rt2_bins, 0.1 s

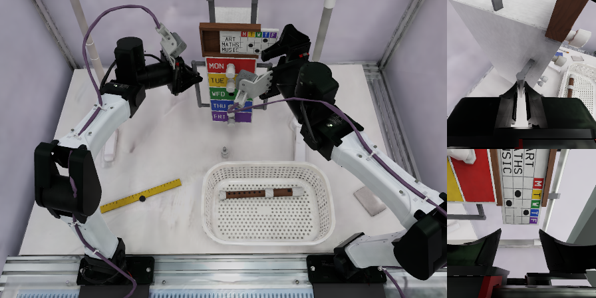R 410 -130 411, 94 35 0, -1 2 100, 89. L 456 83 274, 47 -86 -20, -88 -48 0, 13. Camera -175 0 944, 51 2 -86, 0 -100 -2

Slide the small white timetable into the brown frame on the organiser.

0 128 128 128 128 128 128 11 128 128 128 128 128 128 255
